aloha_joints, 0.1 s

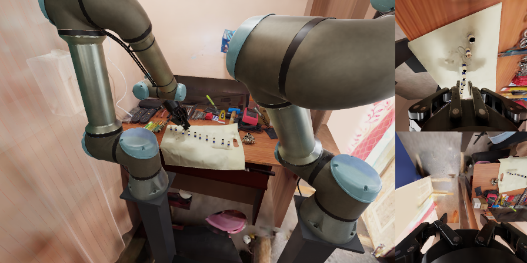R joints 45 -126 110 -95 -71 -40, 374 -376 432, 46 0 -89, 2 100 1, 88. L joints 86 -83 136 -140 -125 96, 369 264 67, -8 -57 -82, 99 -14 0, 24. Camera -434 2 600, 80 20 -56, 24 -97 -1
[1.503, -1.451, 2.381, -2.451, -2.189, 1.672, 0.27, 0.786, -2.197, 1.917, -1.652, -1.244, -0.694, 1.00]

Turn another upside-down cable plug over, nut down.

[1.560, -1.426, 2.337, -2.386, -2.194, 1.745, 0.27, 0.786, -2.197, 1.917, -1.652, -1.244, -0.694, 1.00]
